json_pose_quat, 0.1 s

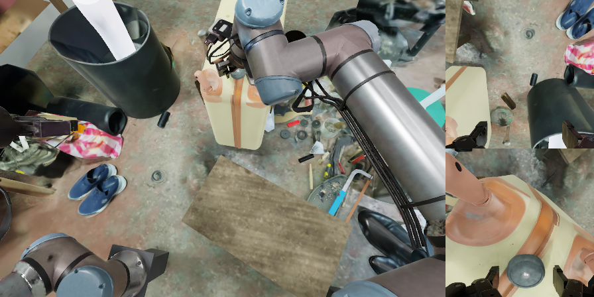R 664 105 593, 32 18 -93, -50 87 0, 68. L 369 462 730, 48 0 -88, -1 100 0, 87. Camera 228 31 1129, 31 13 -94, 17 -98 -8
{"right": {"position": [0.664, 0.105, 0.593], "rotation": [0.184, -0.251, 0.949, 0.049], "gripper": 0.068}, "left": {"position": [0.369, 0.462, 0.730], "rotation": [0.249, -0.007, 0.968, 0.001], "gripper": 0.087}}

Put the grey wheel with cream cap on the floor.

{"right": {"position": [0.664, 0.106, 0.589], "rotation": [0.182, -0.252, 0.949, 0.048]}}
